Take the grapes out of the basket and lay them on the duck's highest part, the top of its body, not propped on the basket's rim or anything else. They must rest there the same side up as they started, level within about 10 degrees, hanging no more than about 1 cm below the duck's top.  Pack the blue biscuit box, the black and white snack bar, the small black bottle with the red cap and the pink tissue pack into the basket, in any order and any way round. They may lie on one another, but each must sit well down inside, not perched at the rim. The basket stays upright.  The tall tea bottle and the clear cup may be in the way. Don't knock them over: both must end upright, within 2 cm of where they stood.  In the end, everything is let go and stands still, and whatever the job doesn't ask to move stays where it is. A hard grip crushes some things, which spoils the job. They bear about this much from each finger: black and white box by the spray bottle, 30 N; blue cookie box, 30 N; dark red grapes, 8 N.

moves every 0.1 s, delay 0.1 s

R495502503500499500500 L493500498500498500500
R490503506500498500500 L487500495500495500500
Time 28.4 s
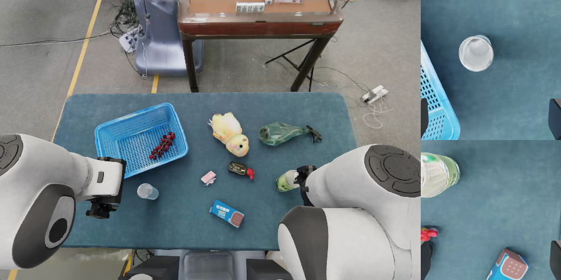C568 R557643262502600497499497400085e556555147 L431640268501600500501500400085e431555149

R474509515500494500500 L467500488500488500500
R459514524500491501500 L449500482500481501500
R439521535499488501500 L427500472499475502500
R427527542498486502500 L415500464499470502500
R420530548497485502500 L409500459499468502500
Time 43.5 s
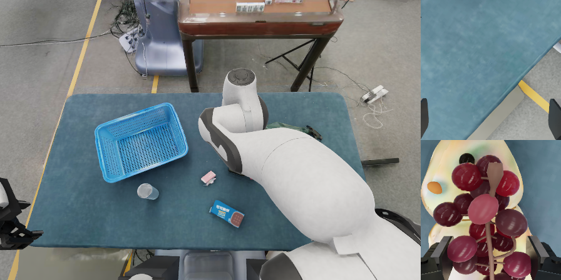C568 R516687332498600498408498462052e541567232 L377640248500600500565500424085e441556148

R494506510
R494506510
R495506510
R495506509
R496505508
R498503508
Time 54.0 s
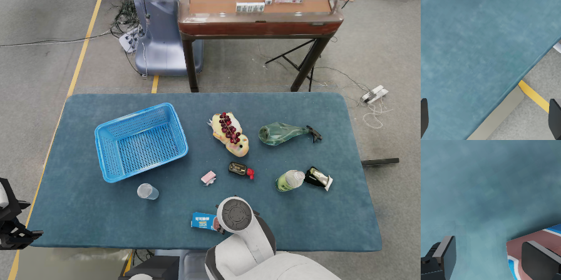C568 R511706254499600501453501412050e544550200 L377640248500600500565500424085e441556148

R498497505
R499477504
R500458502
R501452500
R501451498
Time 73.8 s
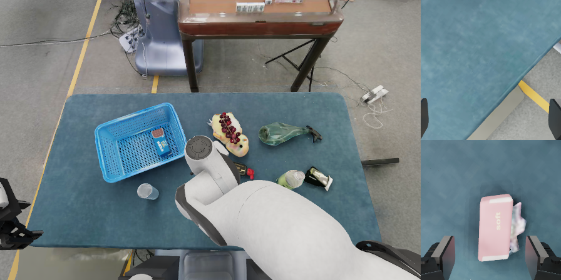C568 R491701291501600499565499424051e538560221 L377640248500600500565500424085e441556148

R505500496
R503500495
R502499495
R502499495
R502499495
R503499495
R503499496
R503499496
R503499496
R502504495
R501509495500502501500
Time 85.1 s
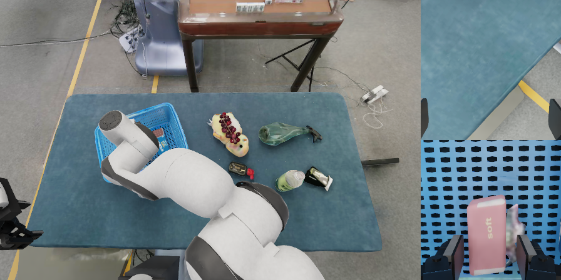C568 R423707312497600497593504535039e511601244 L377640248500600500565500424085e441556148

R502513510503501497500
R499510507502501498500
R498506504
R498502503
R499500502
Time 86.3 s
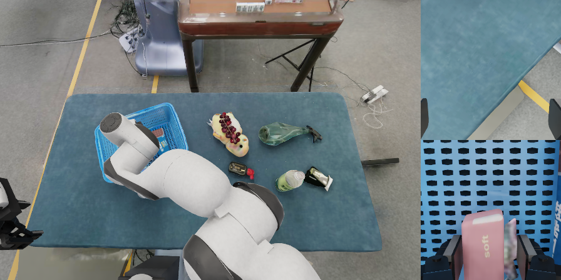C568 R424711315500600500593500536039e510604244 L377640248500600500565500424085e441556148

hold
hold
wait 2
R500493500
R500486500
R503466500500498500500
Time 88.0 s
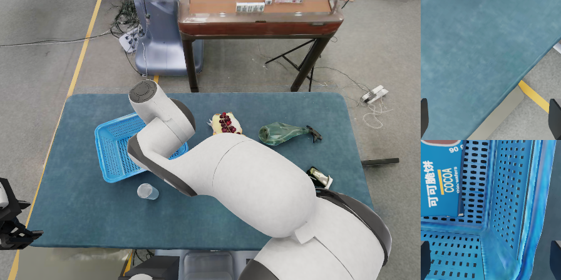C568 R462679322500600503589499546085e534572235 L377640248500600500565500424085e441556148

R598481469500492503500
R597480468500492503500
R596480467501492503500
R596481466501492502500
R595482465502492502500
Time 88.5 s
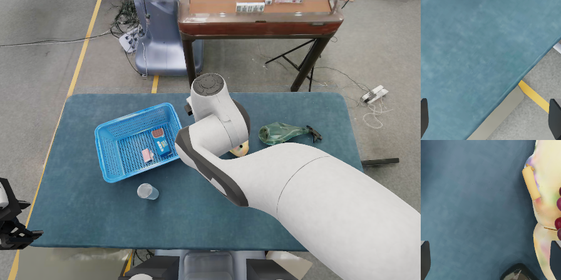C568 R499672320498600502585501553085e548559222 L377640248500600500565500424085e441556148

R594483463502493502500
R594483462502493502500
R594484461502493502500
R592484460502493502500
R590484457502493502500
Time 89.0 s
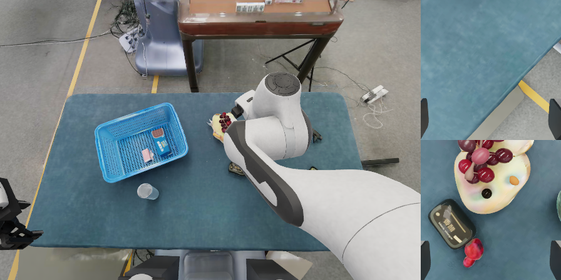C568 R535665315497600503580501560085e554552207 L377640248500600500565500424085e441556148

R588485455502493502500
R586485453502493502500
R584485453501493502500
R583486453501493503500
R581487455501493503500
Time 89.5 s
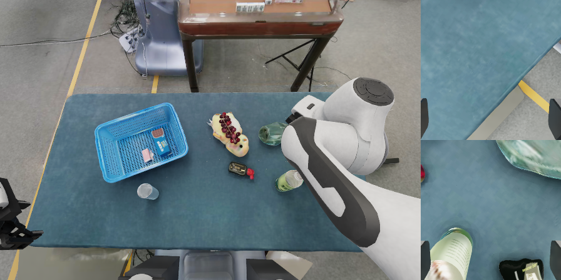C568 R572659305497600504575500566085e557549195 L377640248500600500565500424085e441556148

R577502457502492504500
R574516459502491504500
R553546465502491504500
R535572474503491504500
R512595485503492504500
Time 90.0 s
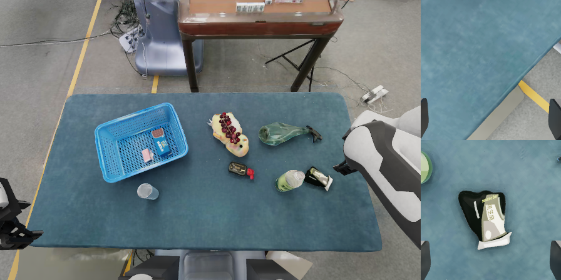C568 R604660294496600504569500572085e562549193 L377640248500600500565500424085e441556148

R499607491502492503500
R493602493501493503500
R493592494501494503500
R493567495502495503500
R494546495502497502500
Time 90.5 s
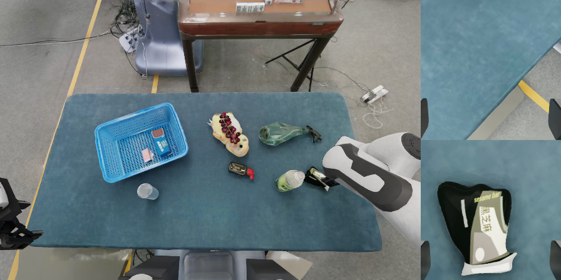C568 R606694292493600505563500578085e570554211 L377640248500600500565500424085e441556148

R495524496502498501500
R496509497502499501500
R497501498503499501500
R497499497503499502500
R496500496502499502500
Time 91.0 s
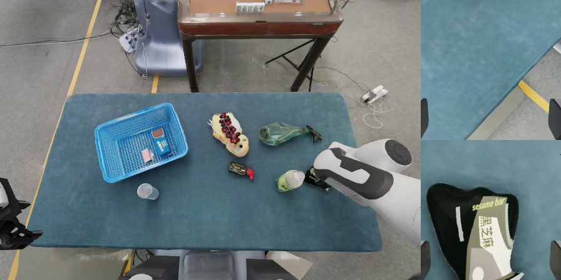C568 R606703292493600505561501579085e573558218 L377640248500600500565500424085e441556148

R496501494
R495502494
R495502493
R495502493
R495502493
R495502493
R495502493
R496502493
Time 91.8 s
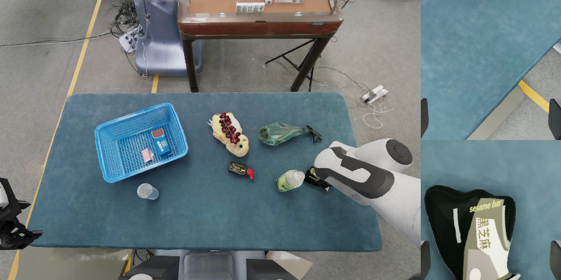C568 R606702293492600505561500579085e573558218 L377640248500600500565500424085e441556148

R497502492
R498501494
R498500495
R498499497
R498499497
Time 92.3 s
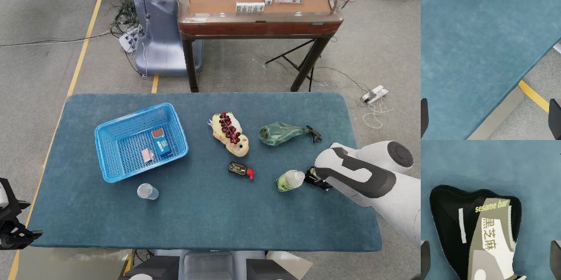C568 R606703292491599505561501579085e573558218 L377640248500600500565500424085e441556148

R499499497
R499499496
R499499496
R499499496
R499499497
R498499497
R499499497
R499499497
R499499497
R499499497
R497503497501499499500
R495507496501497499500
R494516496501497500500
R495524496500497500500
R498526498
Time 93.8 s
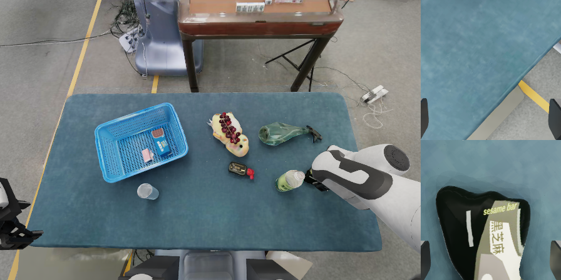C568 R604705290491599506559500581085e574558218 L377640248500600500565500424085e441556148

R500527500
R501523502
R502519503
R502513505
R502508506
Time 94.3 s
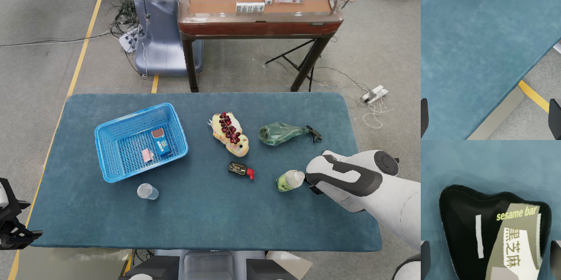C568 R603712289492599506558500582085e576561222 L377640248500600500565500424085e441556148

R502505507
R503504507
R503504507
R503504507
R503504507
R502504507
R502504506
R502504504
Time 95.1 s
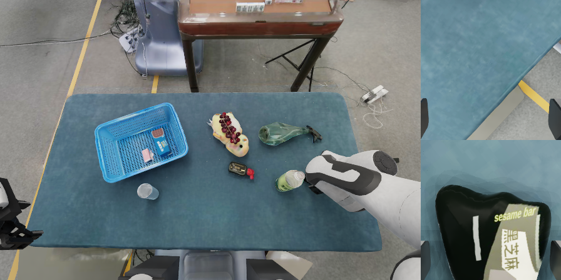C568 R603713289492599506558500582085e576561223 L377640248500600500565500424085e441556148

R501504503
R501503502
R501502503
R501502503
R501502503
R501502502
R501502502
R500502502
R500502502
R500502501
R500502501
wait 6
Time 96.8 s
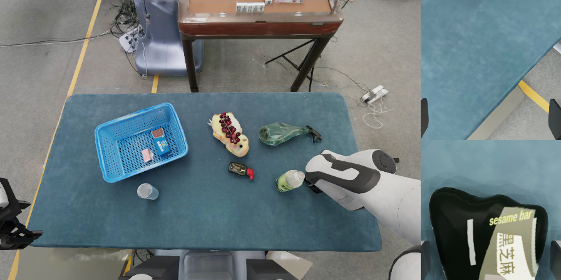C568 R603714290491599506558500582085e577562224 L377640248500600500565500424085e441556148

hold
R500499500501500500483
R500499500501500500483
R500499500500500500485
hold
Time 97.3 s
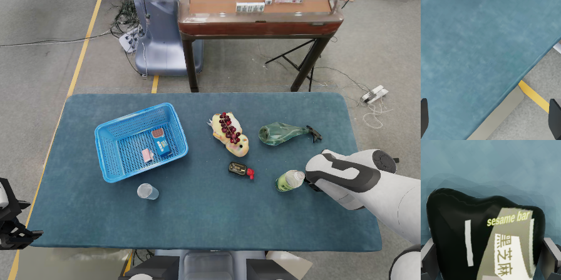C568 R604714290491599506558500582069e577562224 L377640248500600500565500424085e441556148

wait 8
R500496499
R500493499
R500483499
R500473499
R500457498
R501444497
R501446495
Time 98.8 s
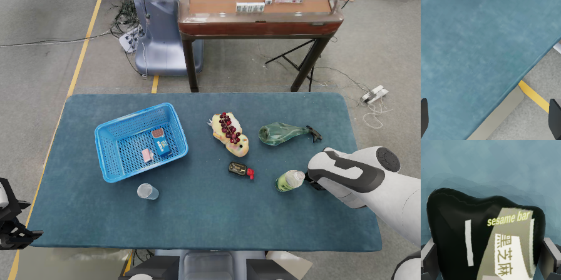C568 R604710291490599506557501582068e576561222 L377640248500600500565500424085e441556148

R500453494
R498470492
R497484490
R497493489
R498496488
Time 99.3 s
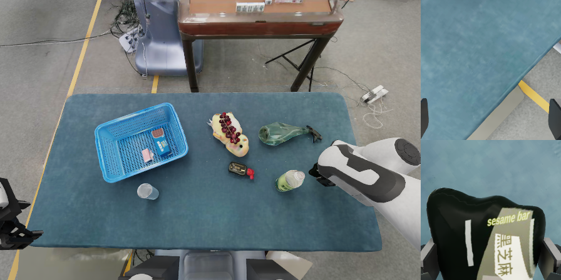C568 R604697293490599507557500582068e572556214 L377640248500600500565500424085e441556148

R499496489
R499495490
R499494491
R499494491
R499494491
R499494491
R499494491
R499494492
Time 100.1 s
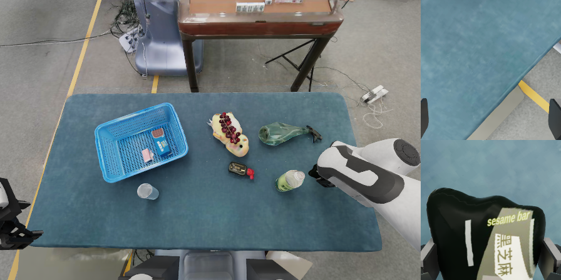C568 R604698292490599506557501582068e572556213 L377640248500600500565500424085e441556148

R498494494
R499495496
R499497497
R500498498
hold
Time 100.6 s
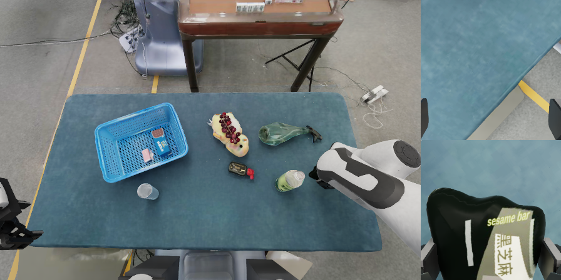C568 R604697290491599506558500582068e571554211 L377640248500600500565500424085e441556148

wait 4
R500492499500499500500
R500485500
R500466500500496500500
R500449500500494500500
R500427501501492500500
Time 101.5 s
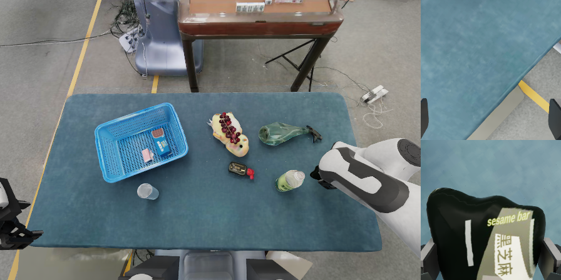C568 R604692290491599505556501583068e569553208 L377640248500600500565500424085e441556148

R500411502501491500500
R494404505501489499500
R487403507501487499500
R464422513501485500500
R443442519501483500500
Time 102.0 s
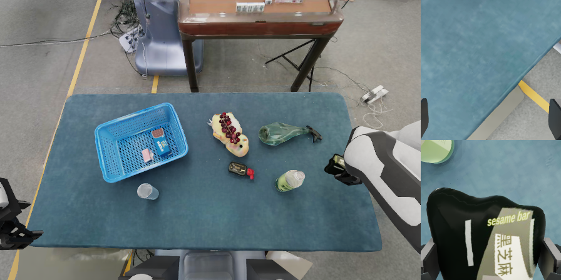C568 R601660289492600504548500588068e560548190 L377640248500600500565500424085e441556148

R425473524501483500500
R414496527500484500500
R409510528499486501500
R408517528499488501500
R409519529500489502500
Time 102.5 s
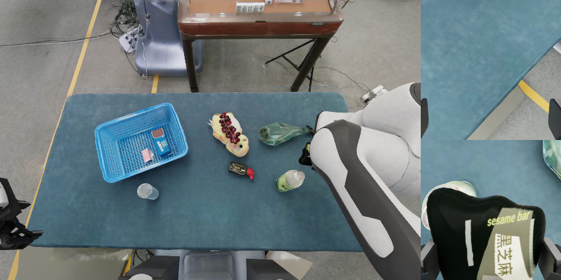C568 R569649296493600502528500596068e554547183 L377640248500600500565500424085e441556148

R409521532501489503500
R409522534500489504500
R407522537500490504500
R405521539500490505500
R404520541499490505500
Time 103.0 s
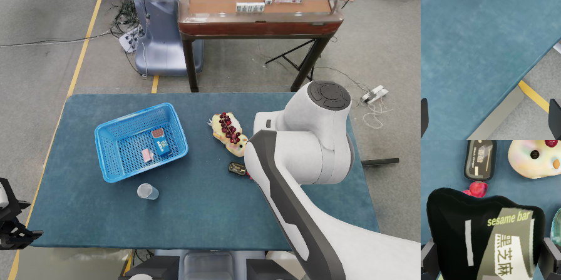C568 R539654300495600502516499599068e552548188 L377640248500600500565500424085e441556148

R404520542499490504500
R404521542499489503500
R404522543499489503500
R402522542499489504500
R401523542498489504500
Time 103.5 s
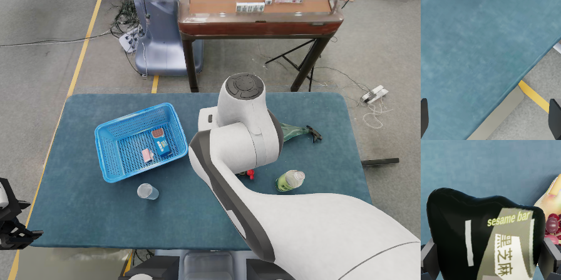C568 R506658308494600502503499600068e549551204 L377640248500600500565500424085e441556148

R401523542498489504500
R400523541498490504500
R400523540497490504500
R400525539497490504500
R401528539496489504500
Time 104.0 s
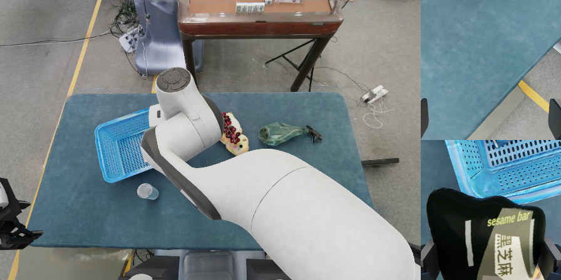C568 R471663317494600502488497599068e541561223 L377640248500600500565500424085e441556148

R410545537496489504500
R418560535496488504500
R438576533497489505500
R454584531499490506500
R471574529500492507500
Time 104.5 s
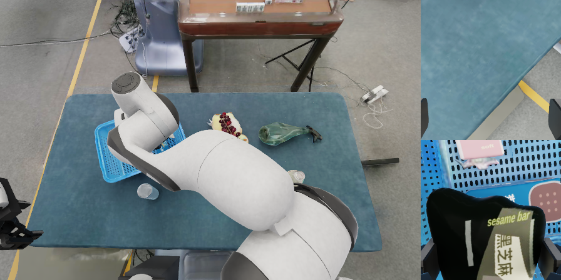C568 R442679323493600500474499597068e527581240 L377640248500600500565500424085e441556148

R481559528502493508500
R489540524501495507500
R492527519501495505500
R494519515501496504500
R494518513500496504500
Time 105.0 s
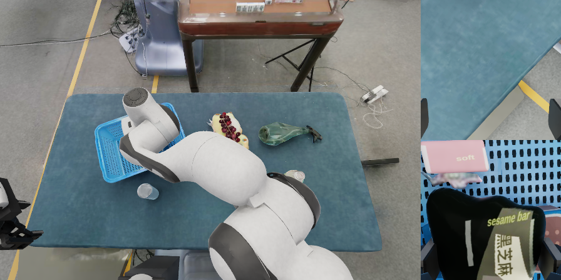C568 R438697327490599500468497595068e523594247 L377640248500600500565500424085e441556148

R494515512500497504500
R494514512500498504500
R499515507498498502516
R503516502496498500516
R503515502496498500514
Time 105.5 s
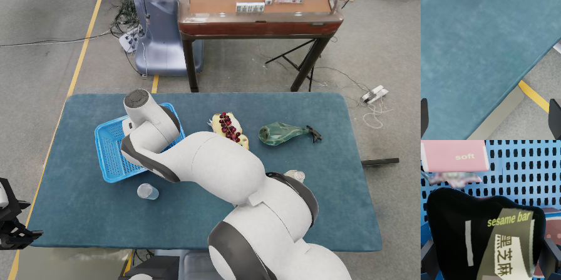C568 R438699327490600500467497594076e522595247 L377640248500600500565500424085e441556148

R502514504497498501500
R499512507498498502500
R498511508498498502500
R498511507498498502500
R498511508498498502500
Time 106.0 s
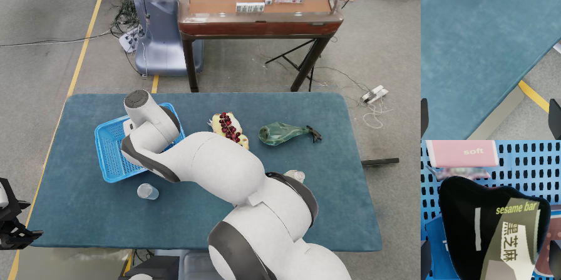C568 R439700326492600498466499594084e522595247 L377640248500600500565500424085e441556148

R498511508498498503500
R498511509498498503500
R498511509498498503500
R498511509498499503500
R497511509498499503500
R497511509498499503500
R497510508498499503500
R499499504500500502500
R500487500501502500500
R503469500501505501500
R506454500501508502500
R526445494501512503483
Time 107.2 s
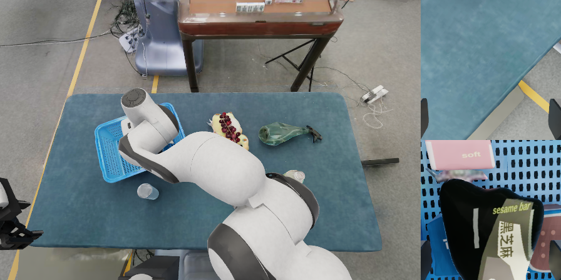C568 R438696327492600500468498595084e523592246 L377640248500600500565500424085e441556148

R543442487501516504483
R566459476500517506485
R581476467500517507500
R590493459500517507500
R594504453500516506500
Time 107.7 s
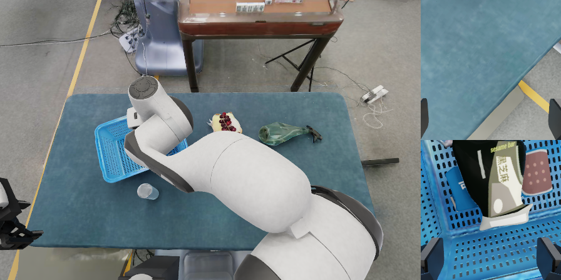C568 R459677324490599507487492599067e535572234 L377640248500600500565500424085e441556148

R592506450500516506500
R588505451501515506500
R586502453502514507500
R585500455503513507500
R585500457503513506500
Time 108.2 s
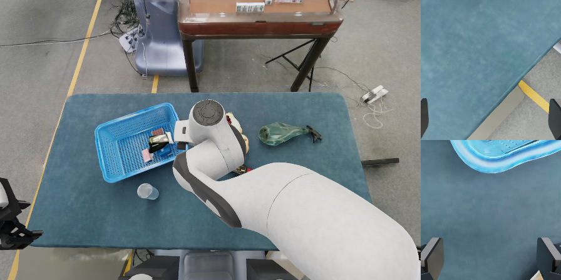C568 R490679312488599510506491599067e547557218 L377640248500600500565500424085e441556148

R586500459504512505500
R582509462504513505500
R579519465505514505500
R561535473505514505500
R544548481505513505500
